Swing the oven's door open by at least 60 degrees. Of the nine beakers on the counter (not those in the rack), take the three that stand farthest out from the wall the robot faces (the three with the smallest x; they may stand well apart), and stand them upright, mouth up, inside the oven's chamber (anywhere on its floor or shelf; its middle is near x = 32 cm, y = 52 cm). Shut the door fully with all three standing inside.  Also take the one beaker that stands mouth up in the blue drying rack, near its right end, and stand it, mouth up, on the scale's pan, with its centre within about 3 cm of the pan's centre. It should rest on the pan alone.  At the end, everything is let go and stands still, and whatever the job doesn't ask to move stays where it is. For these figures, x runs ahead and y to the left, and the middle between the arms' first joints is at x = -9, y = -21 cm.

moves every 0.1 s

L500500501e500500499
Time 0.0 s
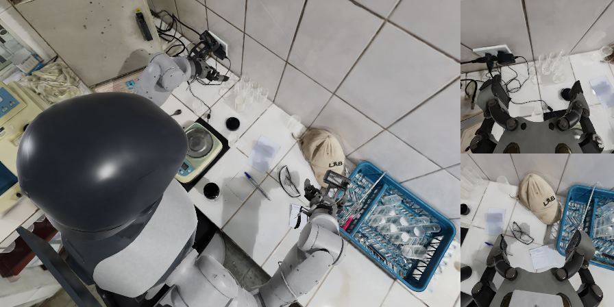C570 R579708293533560573590502457121e522716199 L490698409564557551562500422121e398713345

L499500503501497500500e502501498
L497499506502494500500e503503495
L496498507503493499500e505505493
L494497508504491499500e506506490
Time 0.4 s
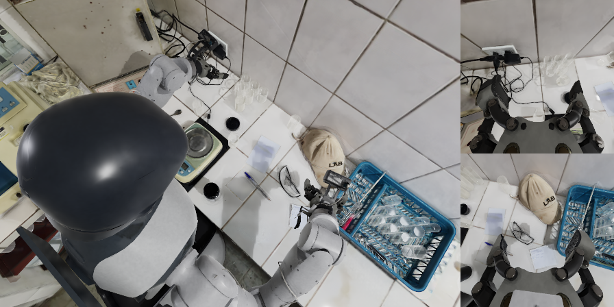C570 R579708293533560573590502457121e522716199 L489697411560555558568502427121e399713344

L491496510505488498500e508507488
L489494510506487498500e509508486
L486493510507486498500e510508485
L483490510507484497500e511508483
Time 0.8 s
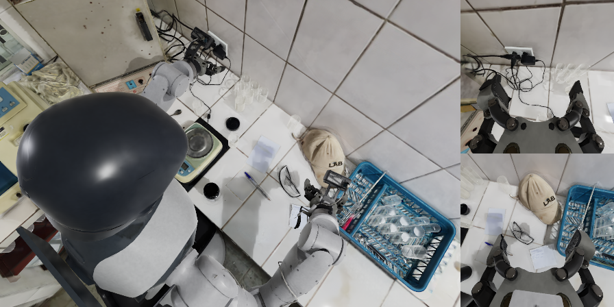C570 R579708293533560573590502457121e522716199 L482694418546546576583507445121e404717337

L480488508508483497500e512507482
L477485506509482497500e512507481
L473484504509481496500e512506480
L470482502509481496500e512506479
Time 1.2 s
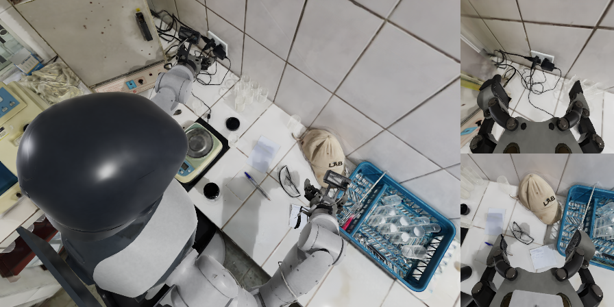C570 R579708293533560573590502457121e522716199 L472688421526534590595509469121e408719331

L468481498509481497500e512505479
L467480495510481496500e512504479
L466479492510482496500e511504478
L465480489509482497500e511503479
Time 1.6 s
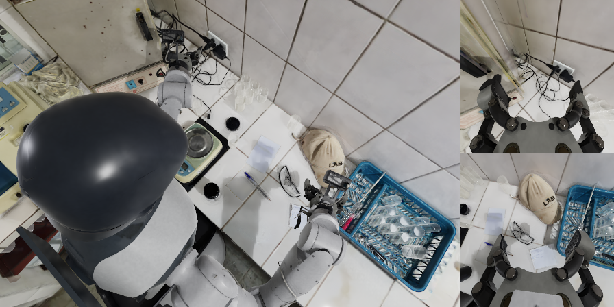C570 R579708293533560573590502457121e522716199 L455677420497518598600507502121e413721321

L466480487509483497500e510502481
L468482485508484498500e509501482
L470483484508485498500e508500483
L474485484507487498500e507500485
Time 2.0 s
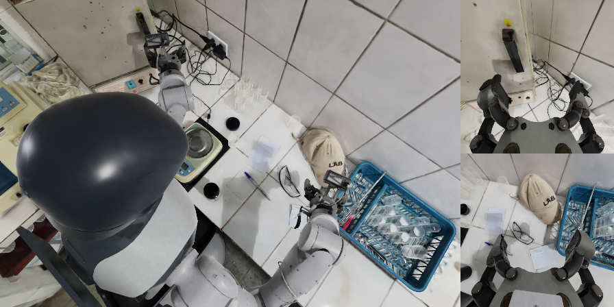C570 R579708293533560573590502457121e522716199 L441669414473505596596502526121e417722314

L477487486506489499500e506500487
L482489488505492499500e505500489
L487493491503494500500e503500492
L492496494501496500500e502500496
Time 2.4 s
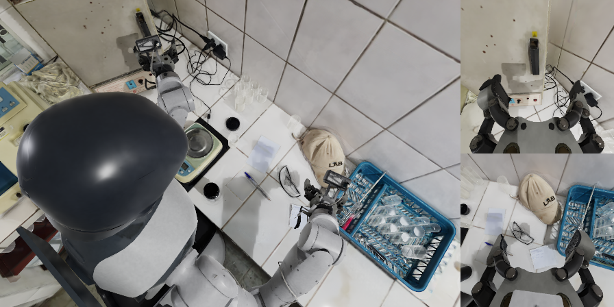C570 R579708293533560573590502457121e522716199 L434665409463500593593500537121e419721311

L497499497e501500498
hold
hold
hold
hold
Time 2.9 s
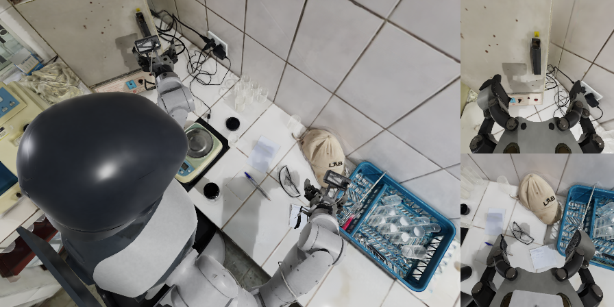C570 R579708293533560573590502457121e522716199 L434664409462500592592500538121e419721311

L496500508501499500485
L492500517501498500485
L489500523500497500473
L489499524500497500481
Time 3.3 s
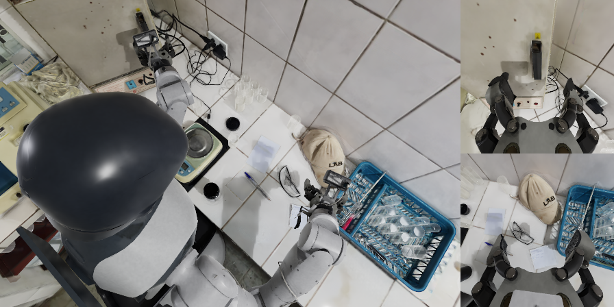C570 R579708293533560573590502457121e522716199 L430665415460500591591499540095e419721315

L492499516500498500489
L493499513500499500476e503498505
L494499514500499500477e503498505
L494501514500499500487
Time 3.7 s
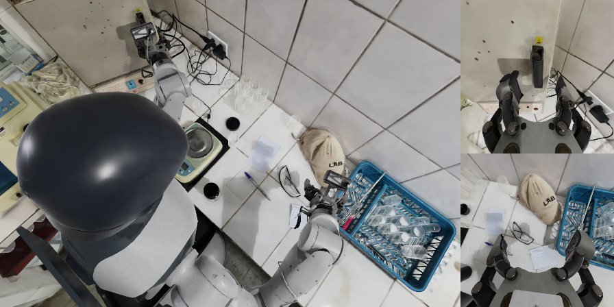C570 R579708293533560573590502457121e522716199 L428664421458500591591499542068e419720318

L495500511
L495500509500499501476
L496500509500499501476
L497500508500500500486
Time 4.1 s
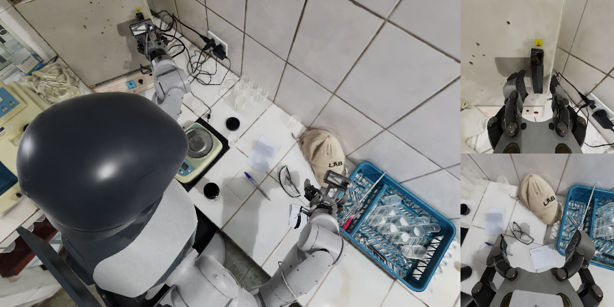C570 R579708293533560573590502457121e522716199 L426665424457499591591499543045e419720321

L497499508
L497499508
L497500507
L498500504500500501460e503499499
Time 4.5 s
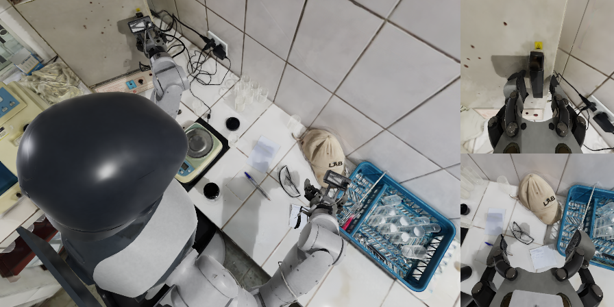C570 R579708293533560573590502457121e522716199 L425664427458499591591499542037e418719322

L499500502500500501460e504499498
L500501501499500500472
L501501501499500500482
L501501501500500500482
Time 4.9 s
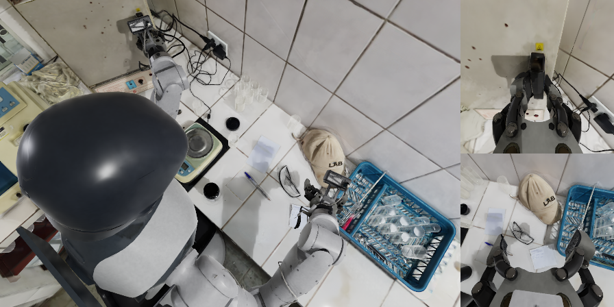C570 R579708293533560573590502457121e522716199 L425664427457499590590499543020e419719322

L501501501500500500482
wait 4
L504501491501502501490
L507500482503503502490
L508500474504504502490
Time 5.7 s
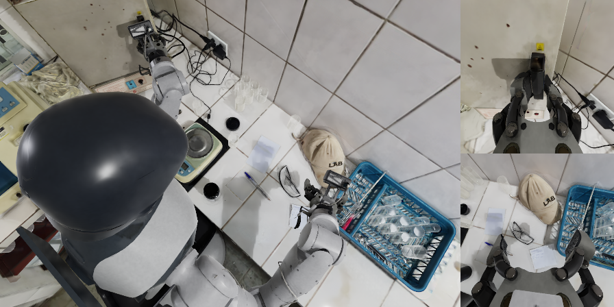C570 R579708293533560573590502457121e522716199 L426664422459496591591499541020e417721318

L508501471504505502490
L507501470504505502490
L506501471504505502490e477508480
L505501471504505503490e475507481
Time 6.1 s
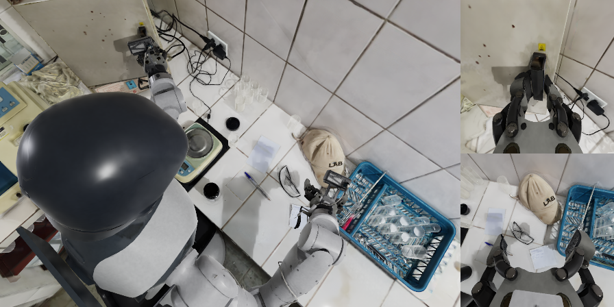C570 R579708293533560573590502457121e522716199 L428664412465491593594498535020e411724310

L504501471504505503490
L503501482502503502490
L502502485502503502490
L502501483502503502490
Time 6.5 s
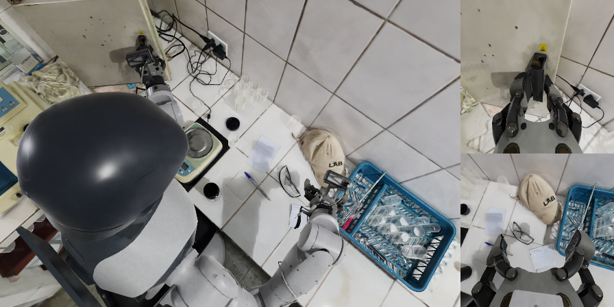C570 R579708293533560573590502457121e522716199 L429663403470486594595498530021e404725304

L502502483502503503490
L502502489502502502490
L502502491501502502490
L502502492501502502490e495499485
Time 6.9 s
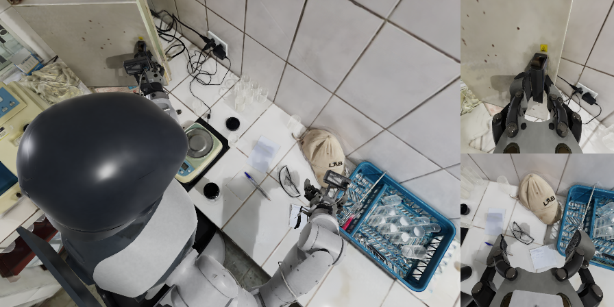C570 R579708293533560573590502457121e522716199 L429663397473482595596498527021e399726299

L502502492501502502490e496499484
L502502492
L503502493500502502490
L503502493
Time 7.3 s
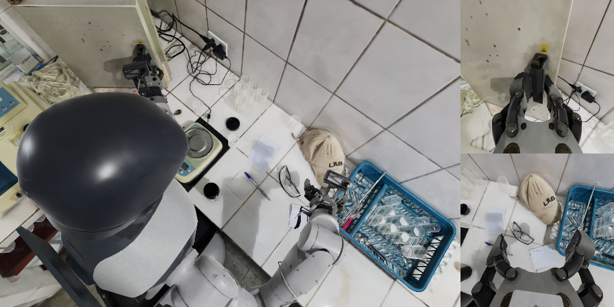C570 R579708293533560573590502457121e522716199 L428663394474481595597498526022e397725295

L503502495
L503502497
L504502499
L504502500
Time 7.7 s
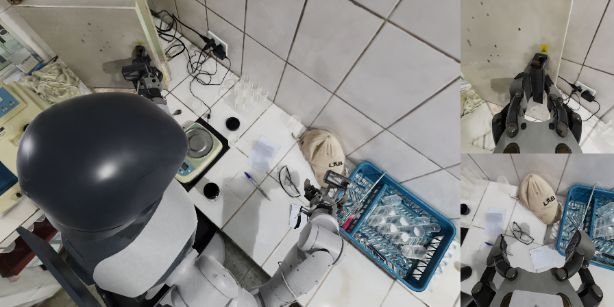C570 R579708293533560573590502457121e522716199 L428663393474481595597498526022e396725294

L504502500
L504502500
L504502500
L504502500
L504502500
L504502500500501501514
L504502500500501501510
L504502500500501501507
hold
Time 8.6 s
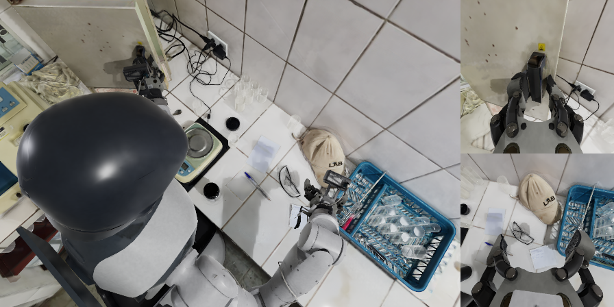C570 R579708293533560573590502457121e522716199 L429664393475481595597499525031e396725294

hold
hold
L504505493501501501514
L507510486501502501514
L514515485501502501521
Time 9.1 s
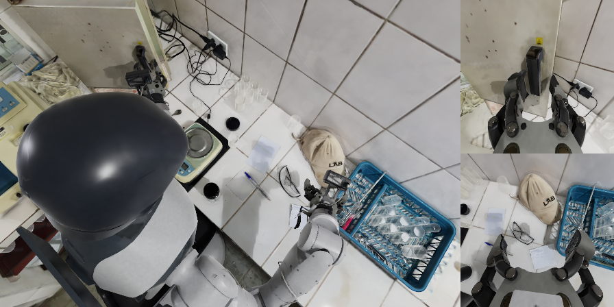C570 R579708293533560573590502457121e522716199 L431666389477479595597499523046e394725291

L519515488501503500514e500496482
L527515495501504501512e507498488
L528516500500504500506
L518509502
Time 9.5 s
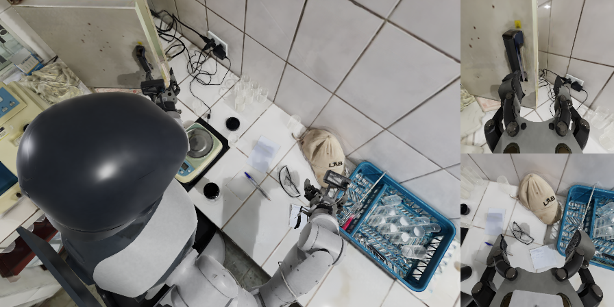C570 R579708293533560573590502457121e522716199 L441672387482478596598500519061e394724288

L516505501501502500506
L518506501501502499505
L519507502
L512503501500501500500e507500501
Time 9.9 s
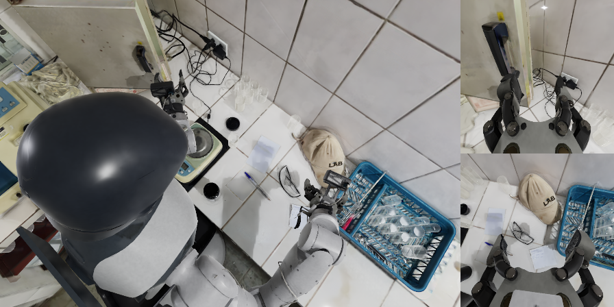C570 R579708293533560573590502457121e522716199 L448675388484478596599500516066e397725290

L509502501500502500505
L509503501501502500505
L509502501
L507502501e506500499
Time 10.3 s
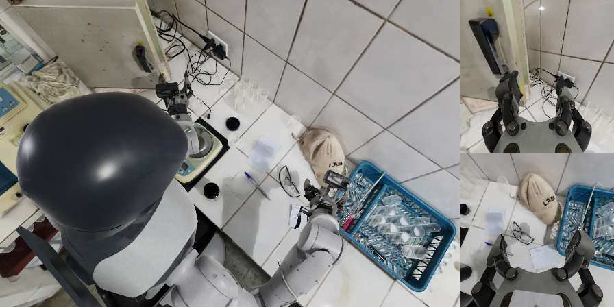C570 R579708293533560573590502457121e522716199 L452677388487477596599500514070e397725292

L506501501e505500499
L506502501500501499500
L506502501
L504501500e503500499
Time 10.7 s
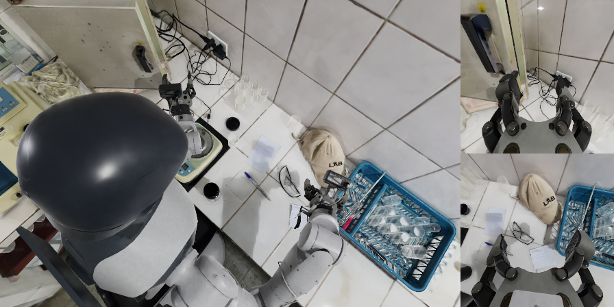C570 R579708293533560573590502457121e522716199 L454678389488477597599500513070e399725292

hold
hold
hold
hold
R499500504501499500500e500501502
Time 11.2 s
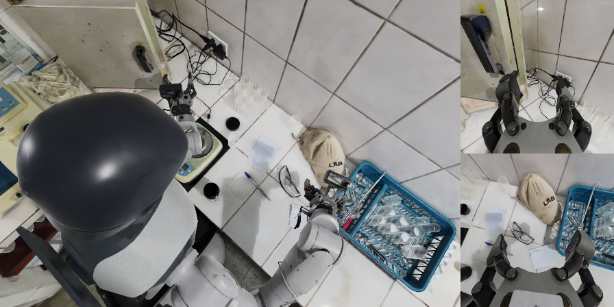C570 R579708293533560573590502457121e522716199 L455677389488477596599499512070e399725292

R496498514504497502500e502502508
R491495530507494504500e504504516
R485491545511491505500e506505525
R478484559515487506500e507505533
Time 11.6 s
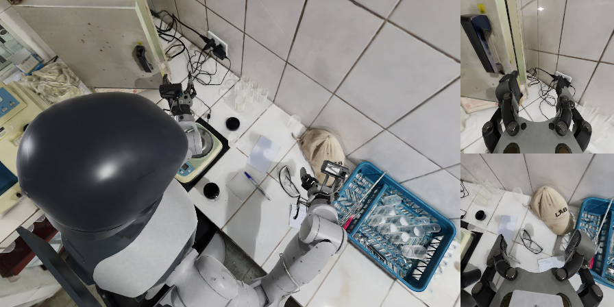C570 R575706304525554580593510465121e523717204 L454677389488477596599499513070e399725291

R470477570517484507500e509503541
R461467579519482507500e511500548
R449456585520480507500e512495554
R437446588520477507500e513489560
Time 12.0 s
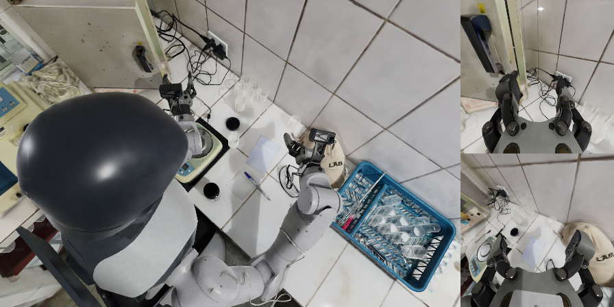C570 R556691340493528596596527499121e527716225 L454677389488477596599499513070e399725291

R425437586520475506500e513482563
R414431580519475504500e511475564
R404429571517474503500e509467564
R396429561515474501500e507459562
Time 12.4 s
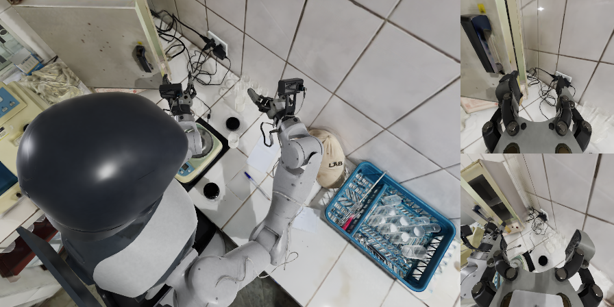C570 R520664370458501591587529540121e531705250 L454677389488477596599499513070e399725291

R393434550513475499500e503453559
R392442539511477497500e499448554
R397452530508480495500e495445548
R403463522506483493500e491443542
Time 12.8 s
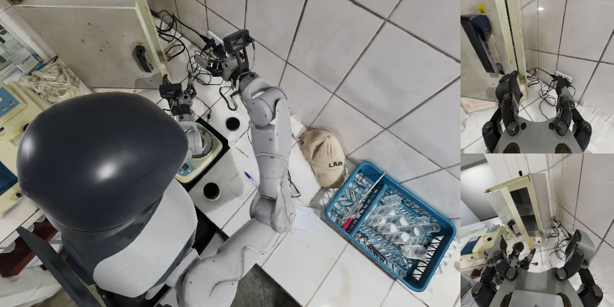C570 R478642385432491573571519568121e531685271 L454677389488477596599499513070e399725291

R413472517505486492500e488444535
R424481513504488491500e485446529
R437487511504491490500e483450523
R449491510503494490500e483456517
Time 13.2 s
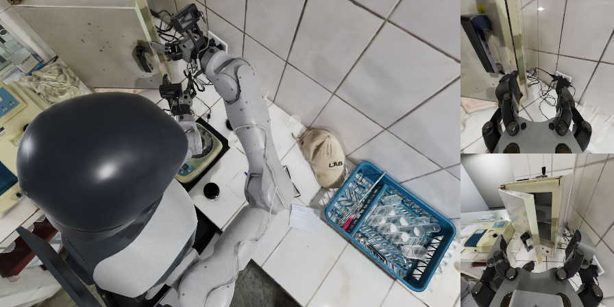C570 R450635390421495561560507579121e525665282 L454677389488477596599499513070e399725291

R460494508503497492500e484462512
R470495506503498493500e487470508
R480498505502498494500e489478506
R489498503501499497500e493487503
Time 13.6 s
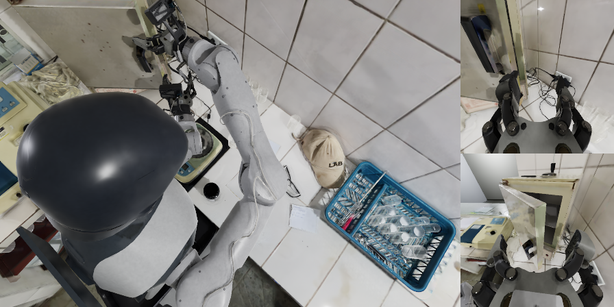C570 R440633392419499558558500581121e520654285 L454677389488477596599499513070e399725291

R495500501e497495501
hold
hold
hold
hold
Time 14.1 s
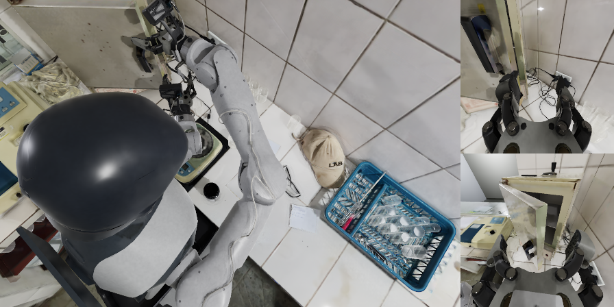C570 R439633393419500558558499581121e519653286 L454677389488477596599499513070e399725291

R492500506500500500462
R484500512500500500462
R478500512501500499475
R476500511501500499493
